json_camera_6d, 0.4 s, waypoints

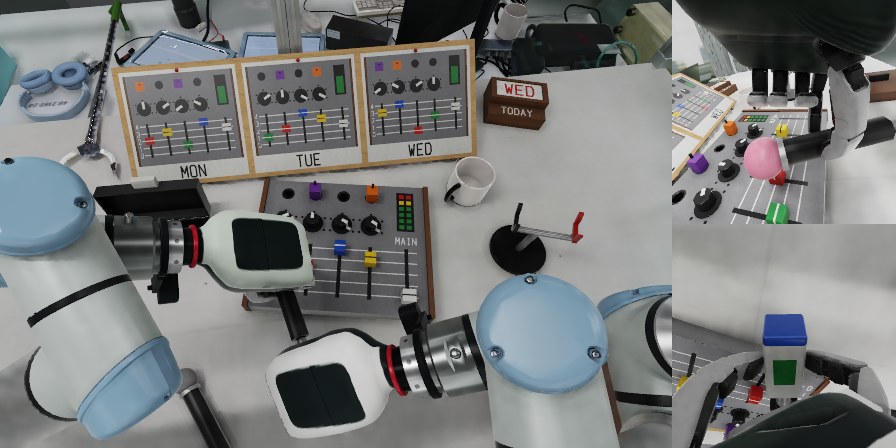R -33 244 568, -14 14 98, -93 32 -18, 31, tips 27 105 205, 29 150 206, 11 102 144, -14 105 142, -31 108 141. L -90 115 628, 1 47 88, 93 -33 17, 30, tips -29 98 211, -32 141 212, -14 98 148, 10 103 143, 26 109 141. Camera 779, 0 -46 -89
{"right": {"position": [-0.033, 0.244, 0.568], "rotation": [0.343, 0.935, -0.091, -0.930, 0.324, -0.176], "gripper": 0.031, "thumb": [0.027, 0.105, 0.205], "index": [0.029, 0.150, 0.206], "middle": [0.011, 0.102, 0.144], "ring": [-0.014, 0.105, 0.142], "little": [-0.031, 0.108, 0.141]}, "left": {"position": [-0.090, 0.115, 0.628], "rotation": [-0.371, -0.816, 0.444, 0.929, -0.333, 0.165], "gripper": 0.030, "thumb": [-0.029, 0.098, 0.211], "index": [-0.032, 0.141, 0.212], "middle": [-0.014, 0.098, 0.148], "ring": [0.010, 0.103, 0.143], "little": [0.026, 0.109, 0.141]}}

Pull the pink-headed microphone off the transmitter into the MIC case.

{"right": {"position": [-0.029, 0.254, 0.562], "rotation": [0.343, 0.935, -0.090, -0.929, 0.324, -0.177], "gripper": 0.000, "thumb": [0.027, 0.105, 0.205], "index": [0.029, 0.149, 0.206], "middle": [0.011, 0.102, 0.144], "ring": [-0.014, 0.105, 0.142], "little": [-0.031, 0.108, 0.141]}, "left": {"position": [-0.090, 0.115, 0.628], "rotation": [-0.370, -0.816, 0.444, 0.929, -0.332, 0.164], "gripper": 0.000, "thumb": [-0.030, 0.097, 0.211], "index": [-0.032, 0.141, 0.212], "middle": [-0.015, 0.098, 0.148], "ring": [0.010, 0.103, 0.143], "little": [0.026, 0.109, 0.141]}}
